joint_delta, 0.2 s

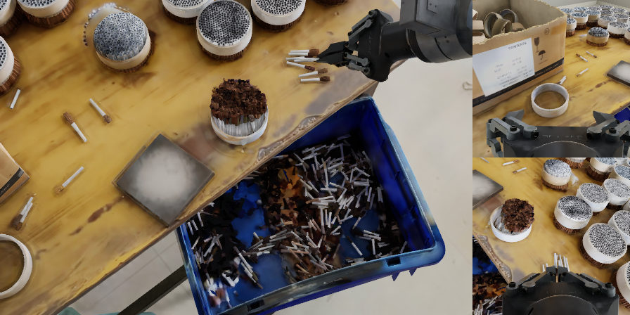R joints 10 23 -61 101 46 -22 -24, 521 -183 51, 40 50 -77, 89 -41 19, 4. L joints 108 -80 -73 -135 -14 34 44, 304 335 80, 79 -21 -57, -25 -97 0, 103. Camera 143 78 904, 31 -11 -95, -33 -95 0

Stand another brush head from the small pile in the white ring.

R530502467498311610441496
